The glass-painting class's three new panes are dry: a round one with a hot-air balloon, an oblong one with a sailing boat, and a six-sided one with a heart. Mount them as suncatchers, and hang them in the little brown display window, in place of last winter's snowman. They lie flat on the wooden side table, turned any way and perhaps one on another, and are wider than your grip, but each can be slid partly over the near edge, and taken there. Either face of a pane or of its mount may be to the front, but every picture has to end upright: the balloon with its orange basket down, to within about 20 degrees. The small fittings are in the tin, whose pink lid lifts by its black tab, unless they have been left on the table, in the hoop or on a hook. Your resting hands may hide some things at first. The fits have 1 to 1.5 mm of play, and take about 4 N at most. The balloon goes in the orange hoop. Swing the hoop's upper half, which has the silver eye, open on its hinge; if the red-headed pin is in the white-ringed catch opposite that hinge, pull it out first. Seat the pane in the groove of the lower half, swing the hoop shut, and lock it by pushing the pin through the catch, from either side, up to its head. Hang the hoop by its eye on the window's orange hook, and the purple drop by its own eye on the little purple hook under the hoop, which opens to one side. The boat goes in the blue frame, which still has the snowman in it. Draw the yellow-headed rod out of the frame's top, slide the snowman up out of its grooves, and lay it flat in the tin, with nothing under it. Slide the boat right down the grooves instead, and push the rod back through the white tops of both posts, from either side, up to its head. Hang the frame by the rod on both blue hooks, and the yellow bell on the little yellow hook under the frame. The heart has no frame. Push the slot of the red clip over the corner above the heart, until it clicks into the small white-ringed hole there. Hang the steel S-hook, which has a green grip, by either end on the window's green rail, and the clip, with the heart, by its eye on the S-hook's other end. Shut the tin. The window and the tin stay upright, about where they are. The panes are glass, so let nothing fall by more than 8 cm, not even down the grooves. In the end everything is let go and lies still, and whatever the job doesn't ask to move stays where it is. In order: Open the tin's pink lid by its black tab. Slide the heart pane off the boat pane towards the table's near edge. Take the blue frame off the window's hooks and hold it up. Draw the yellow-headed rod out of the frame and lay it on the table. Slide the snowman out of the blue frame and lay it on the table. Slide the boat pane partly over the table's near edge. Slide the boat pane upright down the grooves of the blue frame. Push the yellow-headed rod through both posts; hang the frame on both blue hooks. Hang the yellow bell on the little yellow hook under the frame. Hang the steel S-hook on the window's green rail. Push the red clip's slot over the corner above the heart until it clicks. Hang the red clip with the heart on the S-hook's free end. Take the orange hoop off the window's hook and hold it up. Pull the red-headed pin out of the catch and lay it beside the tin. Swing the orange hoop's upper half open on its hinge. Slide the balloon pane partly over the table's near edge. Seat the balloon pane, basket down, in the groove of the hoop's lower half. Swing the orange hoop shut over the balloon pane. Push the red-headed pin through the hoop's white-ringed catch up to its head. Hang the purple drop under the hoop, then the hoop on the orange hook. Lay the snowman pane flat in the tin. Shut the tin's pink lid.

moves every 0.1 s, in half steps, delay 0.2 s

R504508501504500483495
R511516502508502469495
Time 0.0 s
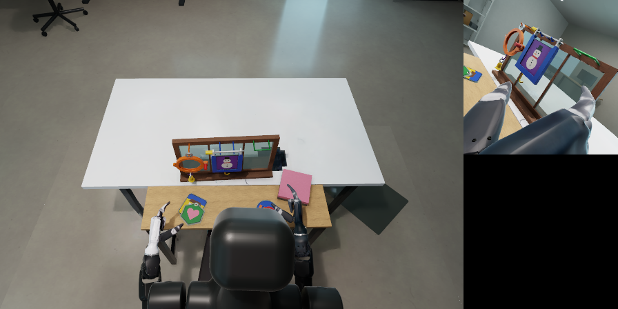C556 R549755368420485558556448564089e570792269 L446763350583506555454452575090e432788248

R514524504509502461494
R516524506509502461495
R517520507511502462493e571484509
R520520506512502460500e575480509
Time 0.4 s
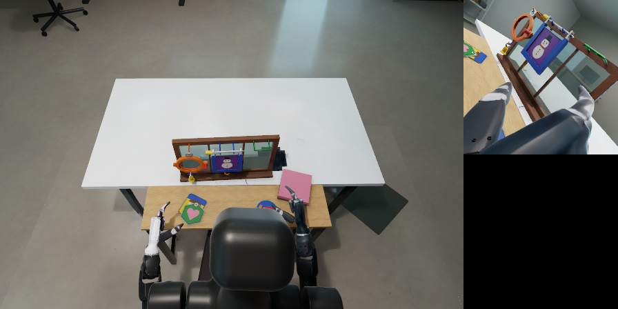C556 R550760368418501558542433561082e576790269 L446763350583506555454452575090e432788248

R523520505512502457493
R524518507510502459495
R518518505509502461494e571474509
R518518505512502460500e577468510
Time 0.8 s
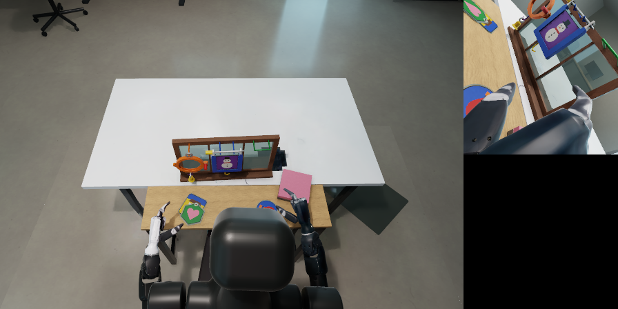C556 R553765369422519559523420555071e588787270 L446763350583506555454452575090e432788248

R524520507512502457493
R529518510512504457495
R518516505512502460493e560466511
R515516503511500462500e564462511
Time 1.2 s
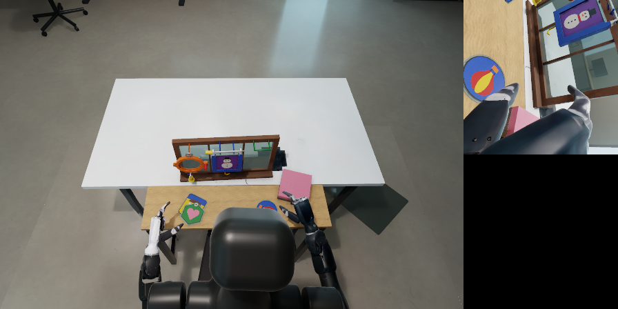C556 R556769370430535562500413549062e599783272 L446763350583506555454452575090e432788248

R526516508512502457493
R529510510513504458500
R517514507511502462493e549464513
R514516504511502462500e549462513
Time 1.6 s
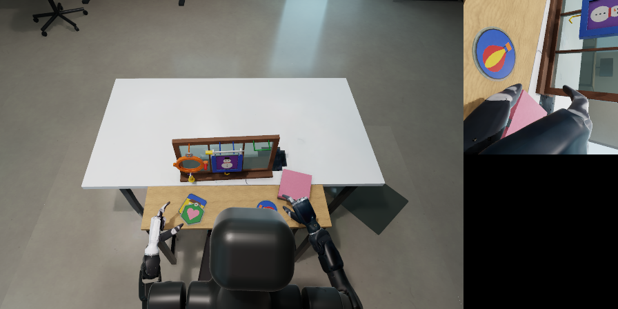C556 R559774370442549565475413543052e607777273 L446763350583506555454452575090e432788248

R522510507513502458494
R523506508514502461500
R514514504511500462493
R513516506511502462495e528474512
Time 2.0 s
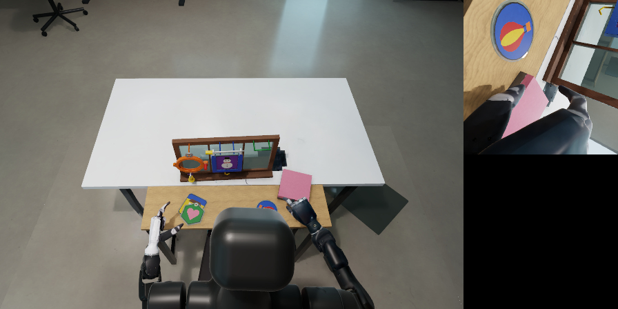C556 R562778371457558570453420538043e614772275 L446763350583506555454452575090e432788248

R513514506511502462493e526474512
R517510507512500460500
R518508509514502461494
R511516505511502462500
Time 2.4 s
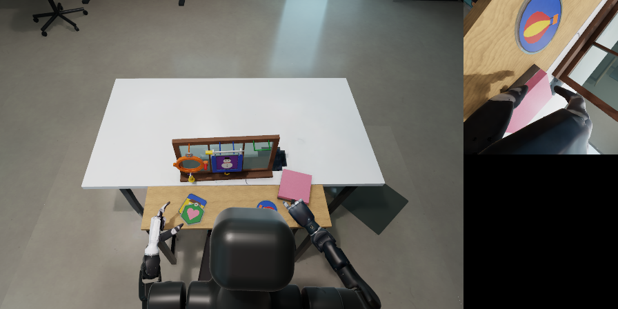C556 R564782371475562574433433533032e618768276 L446763350583506555454452575090e432788248

R509516504510500463494
R511514505510500463495
R512512508513502463493
R510512507513502463495
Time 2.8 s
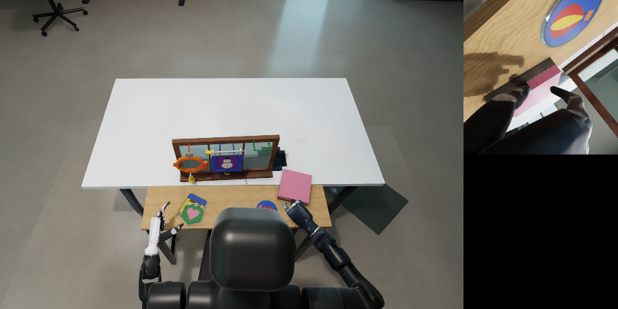C556 R567787372493562578417452530023e619767277 L446763350583506555454452575090e432788248

R507516504510500463494
R508516506510500463500
R508512506510500466500
R506510506509502472500
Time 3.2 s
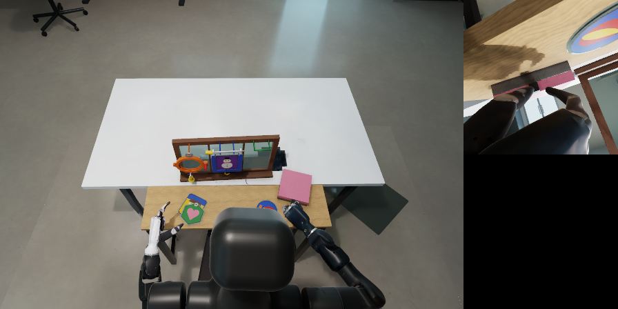C556 R569790372510555583408474528013e620766278 L446763350583506555454452575090e432788248

R504508505507500478500
R502508504506500480490
R502510504504500479490
R502510504505500477500
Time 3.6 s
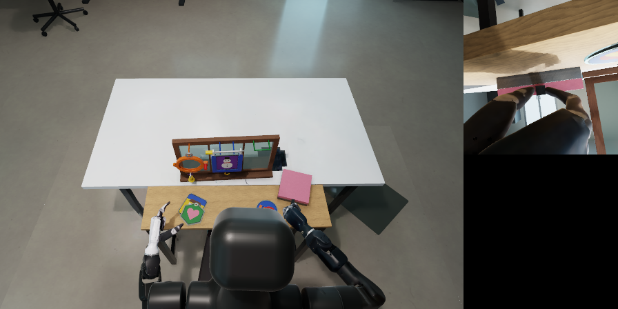C556 R571793373520548586405490528001e620765279 L446763350583506555454452575090e432788248

R499506504506500484500
R496502502502500494500
R495500504
R493500503
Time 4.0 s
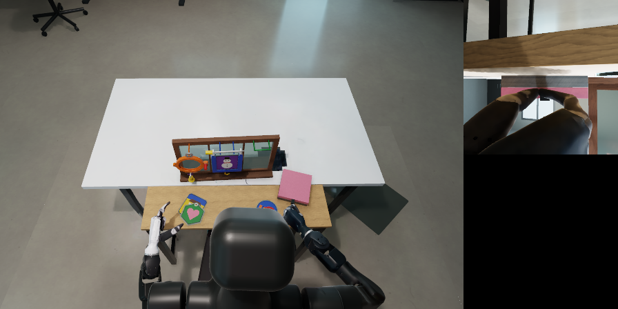C556 R572794373526543586404501529000e620765280 L446763350583506555454452575090e432788248

R493498503
R494500501
R494500501
R494500501
hold
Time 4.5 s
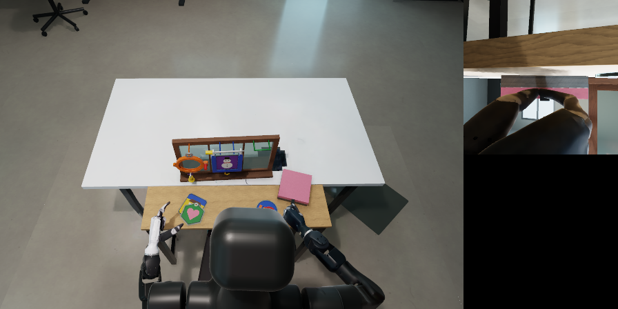C556 R572794373526543586404501528000e620765280 L446763350583506555454452575090e432788248

hold
hold
hold
R503512517
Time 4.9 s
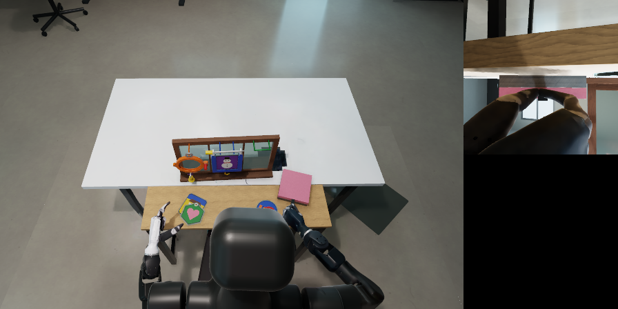C556 R572794373526543587404500528000e619766281 L446763350583506555454452575090e432788248

R506524535
R507520540
R503508538
R500480529
R502460523504500501500
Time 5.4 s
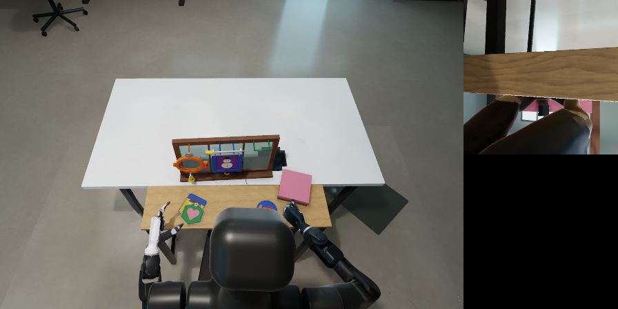C556 R573798379526544586404502528000e618766284 L446763350583506555454452575090e432788248

R502434518
R506420516
R508404524508500498500
R509402530510500499500
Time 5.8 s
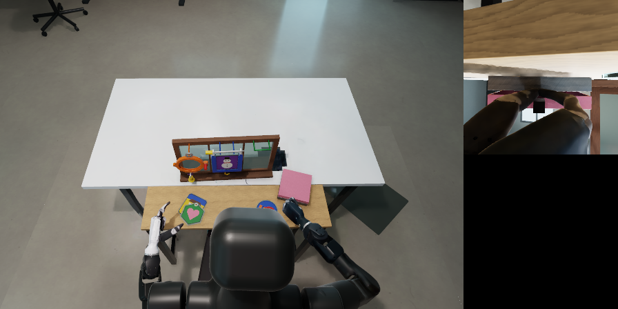C556 R573791381526545585404501528000e619764288 L446763350583506555454452575090e432788248

R511408538510498499500e529442543
R515408546508498498500e529436550
R523406559511500495500
R528404566512502496500
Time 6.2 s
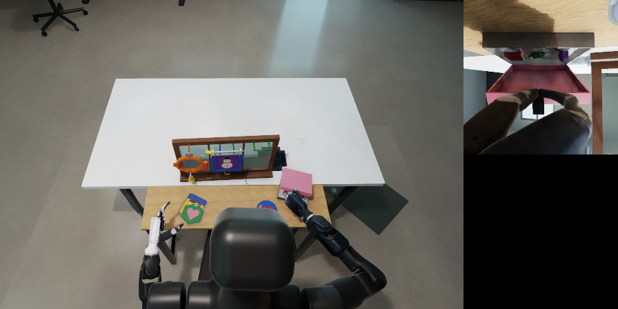C556 R573779386524545586404500527000e623757294 L446763350583506555454452575090e432788248

R525424567509502497500
R526434570507502497500e508438556
R525444574506502499500e505436558
R533442580508504496500
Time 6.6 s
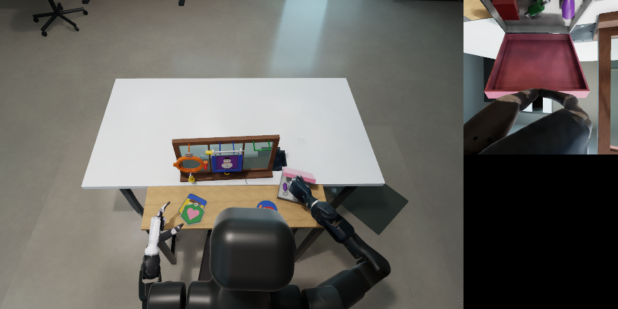C556 R576765397524540588404499527000e624749302 L446763350583506555454452575090e432788248

R526446558508504498500
R518456555507502500500
R513468557
R513476549e491468535
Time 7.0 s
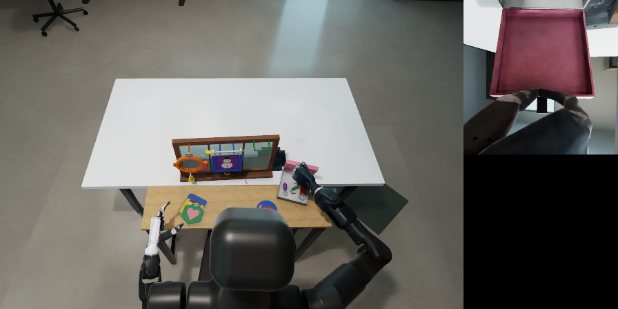C556 R580759408526538589404501528000e623741310 L446763350583506555454452575090e432788248

R507480543504500501500e491470532
R511476541507500500500
R516472542507502500500
R507476529506502502500
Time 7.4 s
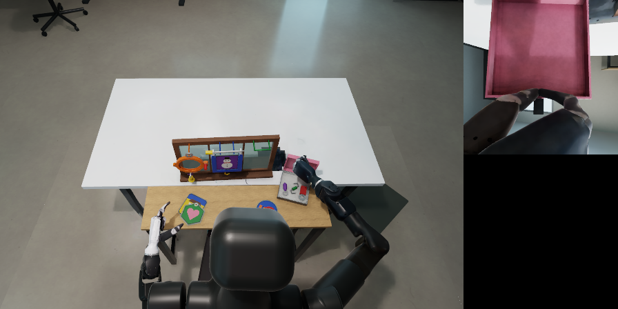C556 R582759416526538589404502528000e621738315 L446763350583506555454452575090e432788248

R505478525506502502500
R503480524506500502500
R503480524506500502500e493482517
R504478522506500502500e494480516
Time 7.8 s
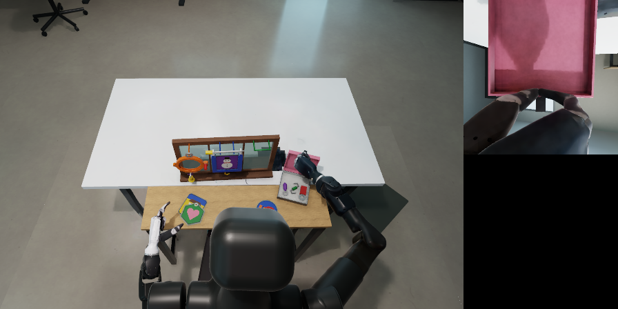C556 R584759420527538589404502528000e619737318 L446763350583506555454452575090e432788248

R504474522506500502500
R507476522506500502500
R507476519506502502500
R506476513506502502500
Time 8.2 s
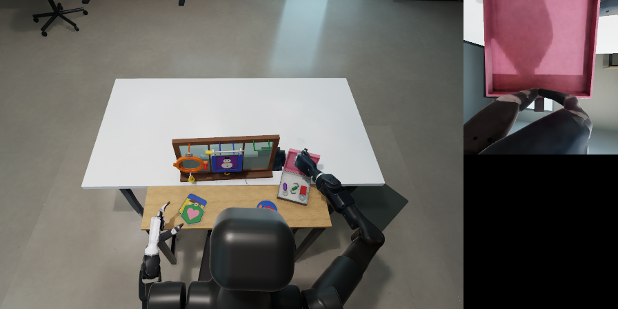C556 R584759423526537589404502528000e618736321 L446763350583506555454452575090e432788248

R503476509506500502500
R502476508506500502500
R503476507506502502500
R503476507506502502500
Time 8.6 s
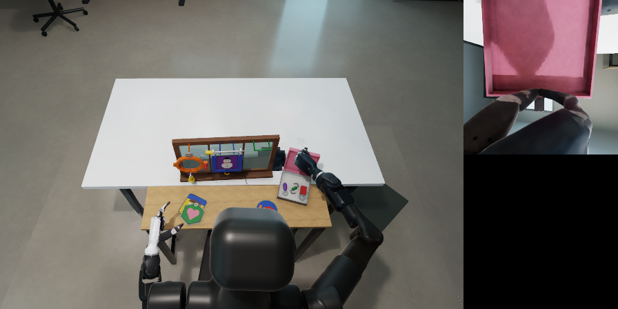C556 R584759424526537589404502528000e617735321 L446763350583506555454452575090e432788248

R503478507
R503480507
R503480507
R501482506
R501488503
R500494500
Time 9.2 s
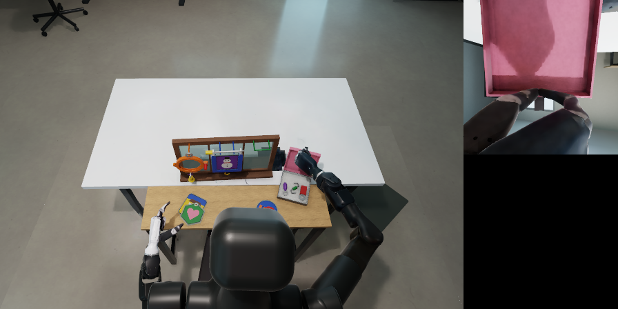C556 R585758424527536589404501528000e617735321 L446763350583506555454452575090e432788248

R500496500
hold
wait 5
R499506497 L502510508497504515491
R498514492 L503522514495508530491
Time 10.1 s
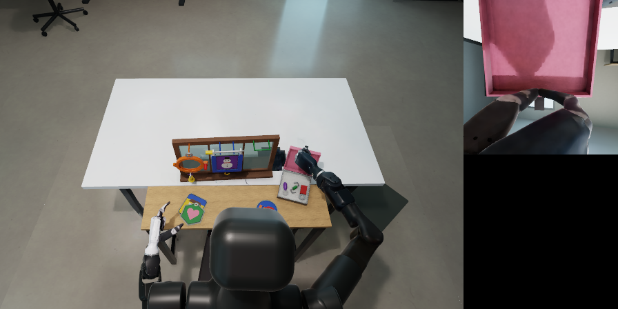C556 R584757424527536590404501528000e618735321 L446763350583506555454452575090e431788249

R492502466 L503524517496508536487
R487492441 L505522518497508534491
R487510436492498497500 L506514513496508524500
R501550455484498494500 L504516515496510528492e453482520
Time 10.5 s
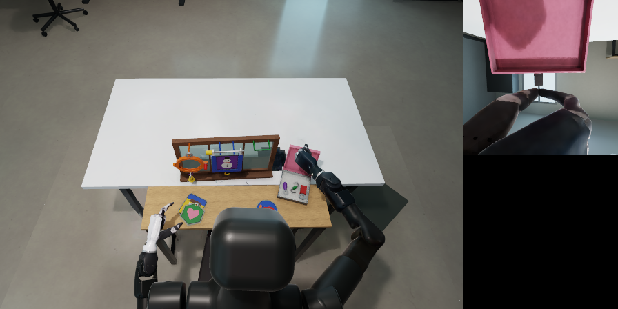C556 R582746421527529592404495529000e619735319 L446768353582525552467446578075e425786251

R507562476483498496500 L505524518496510536492e447478522
R504562483483498496500 L504528519493510539488
R500560486484498494500 L504526519495510537492
R500560486484498494500 L506524521495510537488
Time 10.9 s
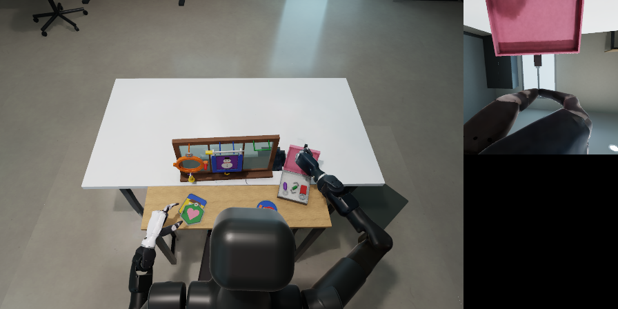C556 R582746418526529592404496529000e623733316 L447773355577544546484444581062e417783255

R500558486486500496500 L504524522493510539492
R499544490489500498500 L504524522493510539488e447470537
R497526493493500500500e502494501 L504522522496510538492e447466540
R499512497e503488502 L506522521495510540488
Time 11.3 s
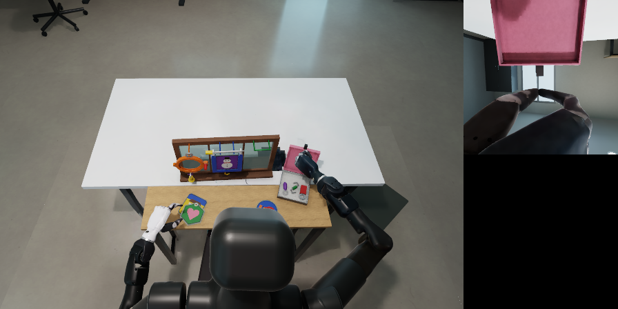C556 R582751416527533591404499529000e623733316 L447779359566565538504447585045e410780261

R502496501 L506520521496510538492
R504484505 L507520522495510537488
L507522522495510537492
R498506499 L507520522496510538488
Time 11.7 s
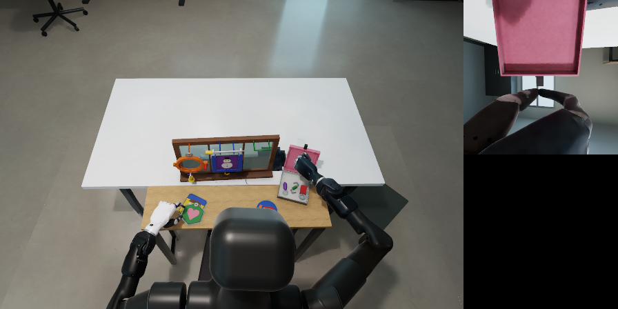C556 R582753416526535590404499528000e623733316 L447784362548582532522454586028e403775268

L507520522496512538492e477476552
L507522522495510537493e481476554
L506522523496510536500
L506512516497506522500
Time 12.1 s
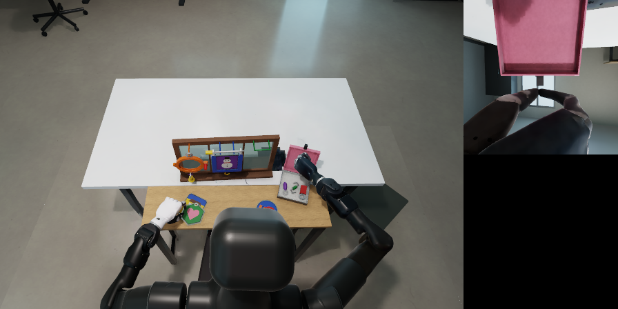C556 R582754416527535590404500528000e623733316 L447790366527593525539466586013e400772276

L505512511499504512493
L500518507500502507492
L499520504498502506500
L503516502
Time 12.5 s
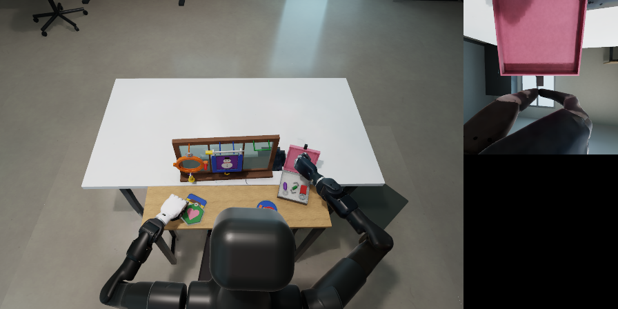C556 R582754416527535590404500528000e623733316 L447793368516596523545472585000e399771282

L505514503501502503500
L505516503499502504500
L505514503
L505510503501502503500
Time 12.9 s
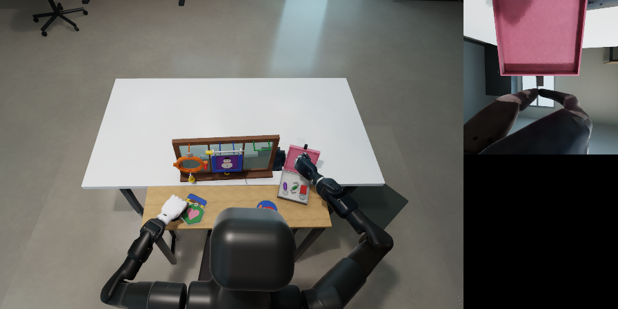C556 R582754415527535590404500528000e623733316 L447796368514596522546474585000e400771282

L503506502
hold
hold
hold
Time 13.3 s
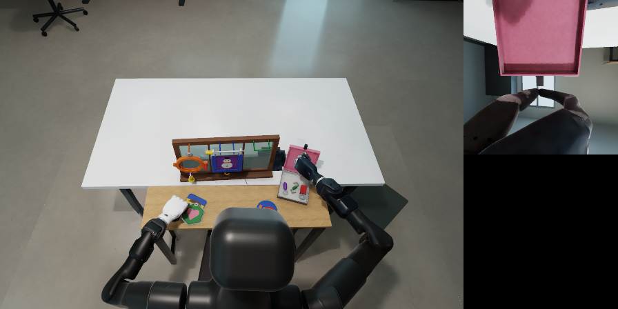C556 R582754415527535590404500528000e623733316 L447797368513597522547475585000e400771282

L502504501
L502510501
L500514500
L501516498
L502520497
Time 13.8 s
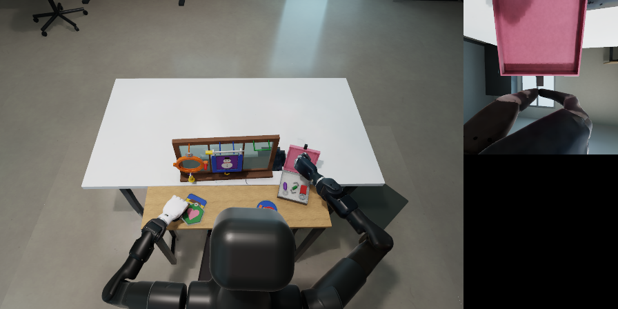C556 R582754415527535590404500528000e623733316 L447798369513596523547473584000e400772283

L500500500500500500500
L500500500
hold
L499504497
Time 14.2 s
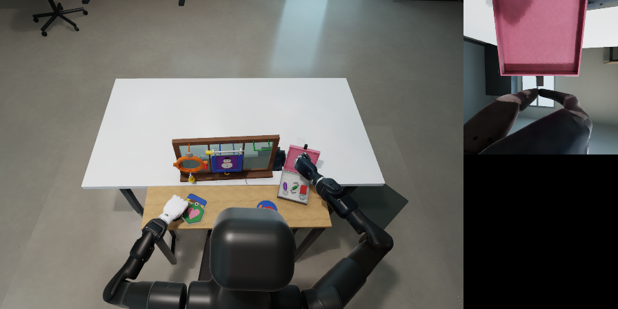C556 R582754415527535590404500528000e623733316 L448798370513596525547472583000e401773283

L506510494
L514514490
L526512486
L534510484
L537510481
L535510480
L533512479
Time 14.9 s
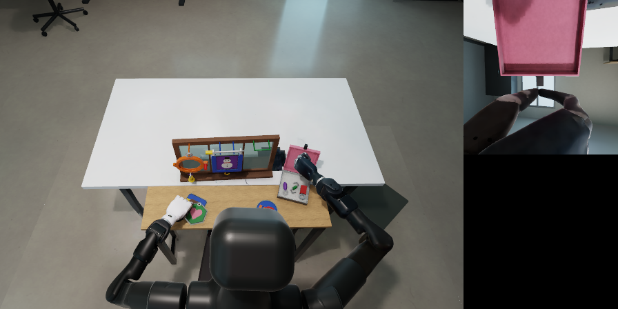C556 R582754415527535590404500528000e623733316 L453798369513596526547471583000e404774283

L529512481
L525512483
L516512487
L513512487
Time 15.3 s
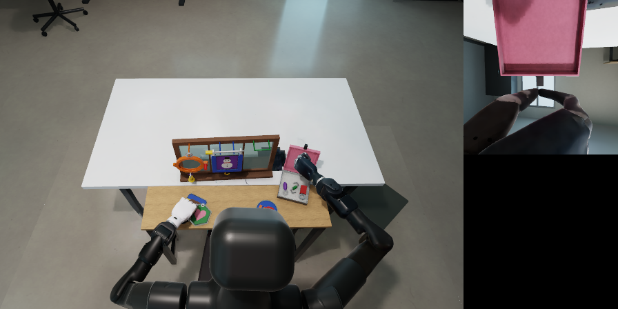C556 R582754415527535590404500528000e623733316 L458798367513596526547471583000e406777282

L513512487
L516512487
L517512485
L513512487
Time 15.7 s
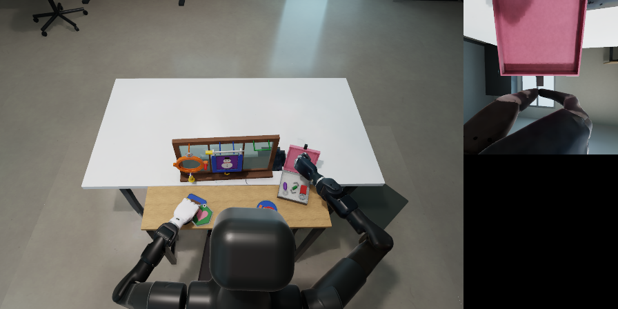C556 R582754415527535590404500528000e623733316 L460798366513596526547471583000e408778282

L508512488
L504512491
L501512491
L501512491
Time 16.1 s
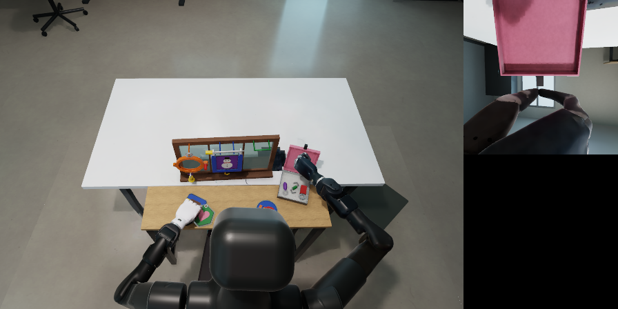C556 R582754415527535590404500528000e623733316 L461798365513596526547470583000e409779282

L501512491
L500512493
L500510493
L500510493
L512510486
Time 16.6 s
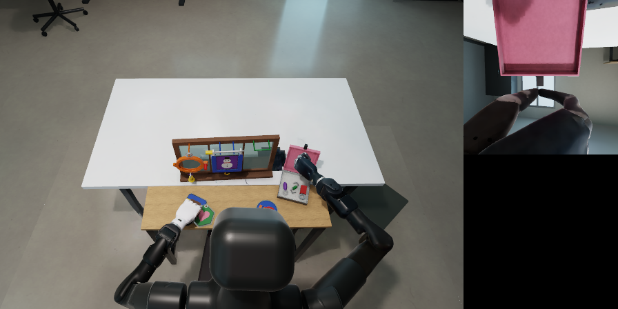C556 R582754415527535590404500528000e623733316 L461798365514596526547470583000e409779282

L522512478
L530512472
L533512472
L532512473
L532514473
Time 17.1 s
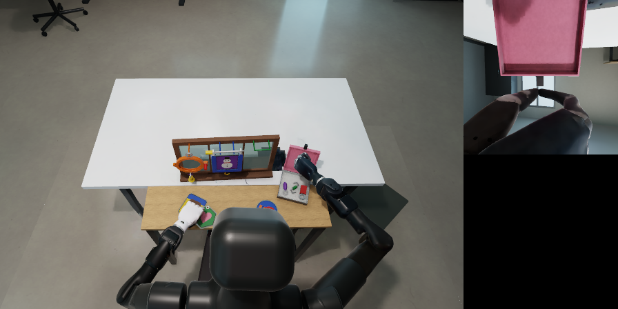C556 R582754415527535590404500528000e623733316 L465798362513595527547470583000e411781280

L532512473
L528512476
L522512478
L513512484
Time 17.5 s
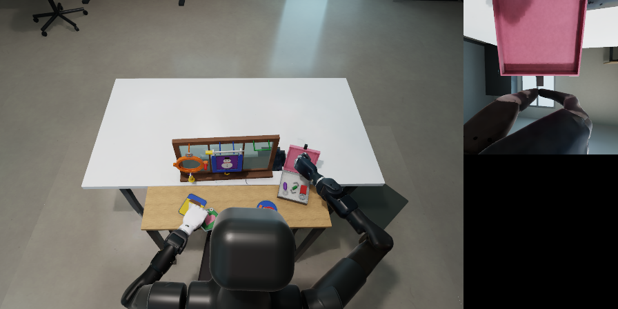C556 R582754415527535590404500528000e623733316 L471799359513596527547470583000e415783279

L509510489e519512486
L513508487e522512486
L517508485
L515510484
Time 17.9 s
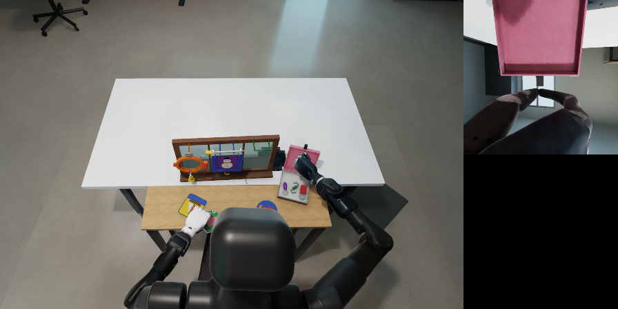C556 R582754415527535590404500528000e623733316 L473799357513596526546471584000e417785277

L512510486
L509510489
L506510492
L503510492
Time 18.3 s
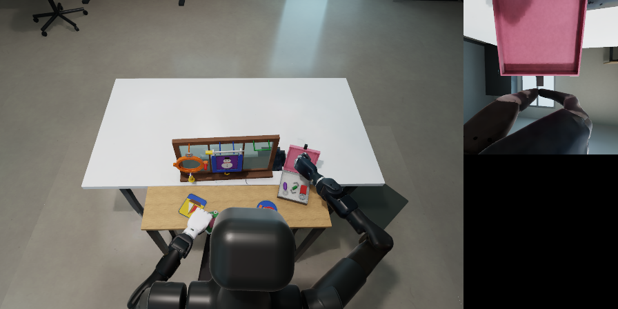C556 R582754415527535590404500528000e623733316 L474799356513595527546470583000e419786276

L502510494
L502508494
L502508494
L502510494
L502510494
R498506489491500513514 L502498497
R495514475482502527509 L502486497
R498518470480504530512 L501458498
R498530467477504528508 L502428501
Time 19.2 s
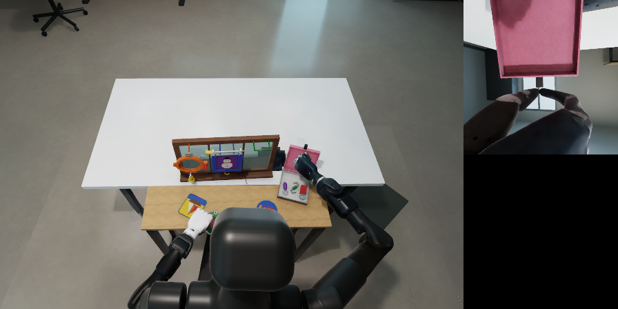C556 R581753414523541588405491529005e623733315 L475799355513596524547473584000e420786277

R499526476483504518505 L501430510508500498500e509500530
R496518478482502519506 L499452516511500498500e512504515
R491518475478502529506 L499478512507498497500
R488514478477504531506 L499486509
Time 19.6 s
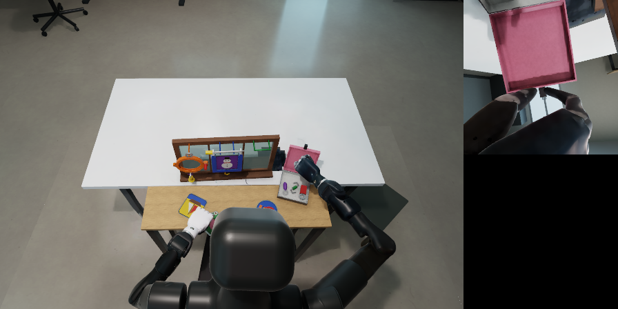C556 R580757410517556581408479534011e625734313 L475792353512597523548474584000e420786281

R486516478477504531505 L497488508
R480512480476504532506e503496499 L497488508
R476512482476504532505e502494501 L497488508
R476502489477504531505 L498490506
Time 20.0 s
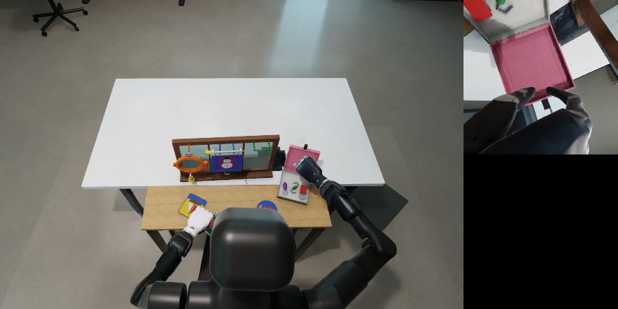C556 R577759406504571570416464541016e625735312 L475791354513597523547474584000e421786281

R477488495482504531505 L499494504
R471492493479504532505 L499496502
R469500492476504532500 L499496502
R465500491478502533505
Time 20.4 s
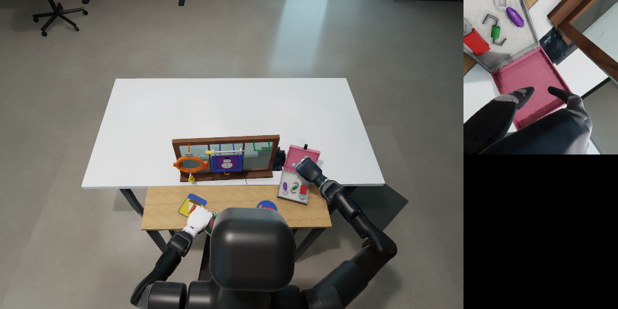C556 R574759404490581558428454551019e625735312 L475790354513596524547473584000e421786281

R464502493478502533505 Le509504497
R464502493478502533505 Le509504497
R464502493476504532500
R464502493476504532500e489510509
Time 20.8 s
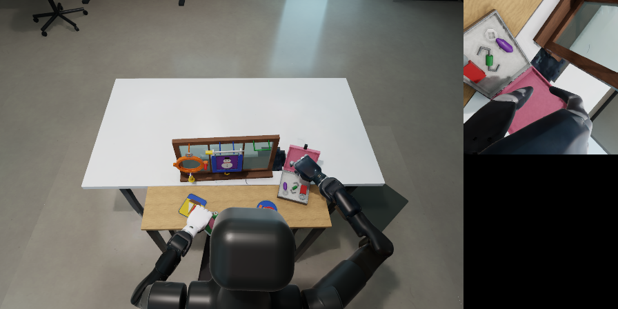C556 R568758402471584546441447560022e623737314 L475789355513596525547472584000e421786281

R466502494478504533500
R466498497478504533500
R463496497478504533500
R462500496478504533500
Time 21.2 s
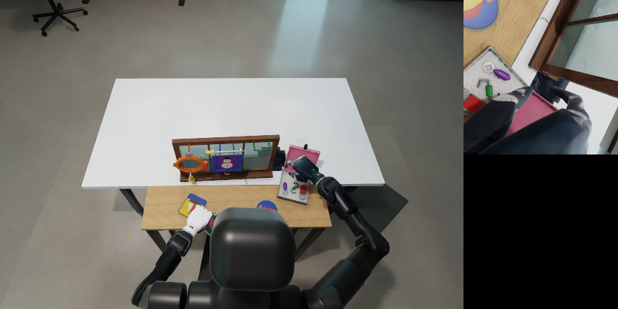C556 R562757401453581534456445571023e621739315 L475790355513596525547472584000e422787281

R460502495477504535500
R460502495475502534500
R460504495475502534500
R459500497477504535500
